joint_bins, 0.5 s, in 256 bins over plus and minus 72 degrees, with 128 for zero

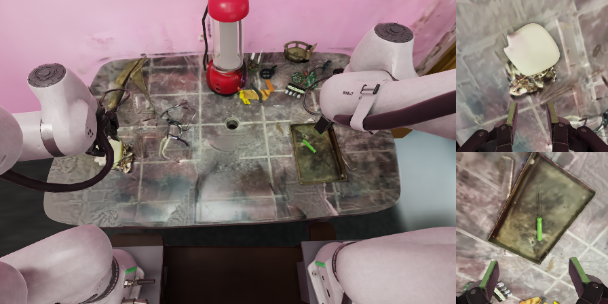R joints 8 -15 -7 -156 -3 141 148, 394 -322 152, 0 0 -100, -60 80 0, 91. L joints 24 -16 -26 -164 -9 152 -63, 367 343 113, 5 5 -100, 95 -32 3, 42. Camera -4 -10 849, 42 -1 -91, -3 -100 -1

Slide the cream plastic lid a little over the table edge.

128 128 128 128 128 128 128 255 131 137 126 130 131 131 119 119
